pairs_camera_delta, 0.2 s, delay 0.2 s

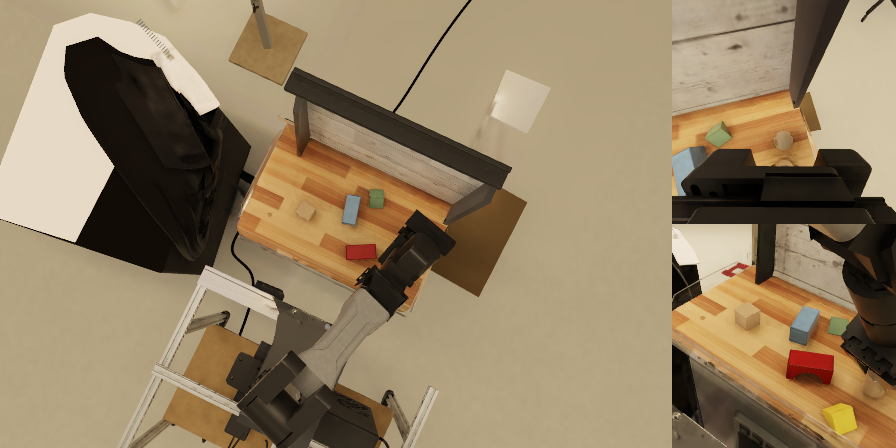R 137 64 1223, 37 -36 86, 76 64 -6, 25. Camera 1251, 0 -10 -100

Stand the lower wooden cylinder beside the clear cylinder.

position x=+0 y=-1 z=+4 rotation rx=-0.3 ry=-0.3 rz=+0.0 grip=-25
